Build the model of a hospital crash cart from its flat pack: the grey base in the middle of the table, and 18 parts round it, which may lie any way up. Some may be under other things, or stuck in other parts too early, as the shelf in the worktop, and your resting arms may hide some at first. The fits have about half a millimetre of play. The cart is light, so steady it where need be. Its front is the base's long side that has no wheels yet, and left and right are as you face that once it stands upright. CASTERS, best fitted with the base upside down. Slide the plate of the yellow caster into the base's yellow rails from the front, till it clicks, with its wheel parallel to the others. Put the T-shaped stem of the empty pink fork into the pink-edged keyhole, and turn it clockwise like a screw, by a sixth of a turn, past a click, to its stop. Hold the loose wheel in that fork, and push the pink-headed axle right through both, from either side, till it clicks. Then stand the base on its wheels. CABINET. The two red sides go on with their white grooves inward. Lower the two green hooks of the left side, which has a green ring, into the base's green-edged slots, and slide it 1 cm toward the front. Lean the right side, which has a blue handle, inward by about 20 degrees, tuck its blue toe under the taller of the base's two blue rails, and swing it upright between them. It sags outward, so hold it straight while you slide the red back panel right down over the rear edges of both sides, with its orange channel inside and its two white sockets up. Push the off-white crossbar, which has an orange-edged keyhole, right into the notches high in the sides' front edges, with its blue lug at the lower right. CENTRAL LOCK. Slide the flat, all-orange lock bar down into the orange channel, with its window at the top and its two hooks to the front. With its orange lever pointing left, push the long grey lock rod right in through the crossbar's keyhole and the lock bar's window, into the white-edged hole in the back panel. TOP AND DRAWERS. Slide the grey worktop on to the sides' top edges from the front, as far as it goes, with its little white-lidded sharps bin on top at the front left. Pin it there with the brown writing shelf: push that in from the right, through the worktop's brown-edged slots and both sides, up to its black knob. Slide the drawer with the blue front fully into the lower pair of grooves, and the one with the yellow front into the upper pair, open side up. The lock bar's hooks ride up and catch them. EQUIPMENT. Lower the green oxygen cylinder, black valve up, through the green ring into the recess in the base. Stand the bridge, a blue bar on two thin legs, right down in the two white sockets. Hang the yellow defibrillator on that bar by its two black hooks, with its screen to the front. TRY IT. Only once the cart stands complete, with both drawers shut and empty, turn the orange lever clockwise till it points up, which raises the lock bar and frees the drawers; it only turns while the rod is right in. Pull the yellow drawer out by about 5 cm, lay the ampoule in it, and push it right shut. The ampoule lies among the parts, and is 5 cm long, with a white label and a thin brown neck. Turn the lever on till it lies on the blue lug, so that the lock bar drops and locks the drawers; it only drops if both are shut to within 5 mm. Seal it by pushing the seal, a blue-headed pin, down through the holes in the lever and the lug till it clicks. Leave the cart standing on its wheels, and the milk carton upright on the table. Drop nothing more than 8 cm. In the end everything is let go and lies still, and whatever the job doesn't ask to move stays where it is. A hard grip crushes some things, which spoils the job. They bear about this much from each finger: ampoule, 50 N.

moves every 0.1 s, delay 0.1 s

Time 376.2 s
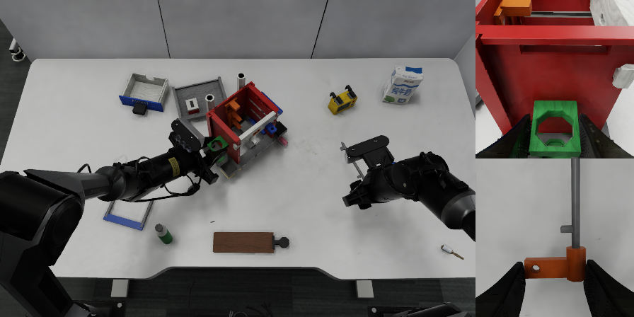C564 R564683319496597525592495538044 L488686349566549557565500424032

R458482507499489502490
R470486505500492502490
R469486502500492502490
R465486500499491502490
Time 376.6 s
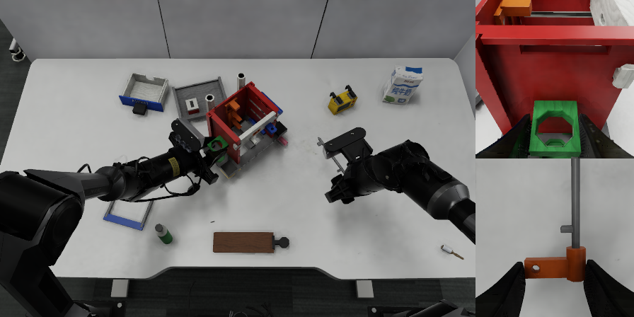C564 R553679321491597524588496548044 L488686349566549557565500424032

R457483499499489503490
R468486500499493502490
R470487499499493502490
R470489498499493502490
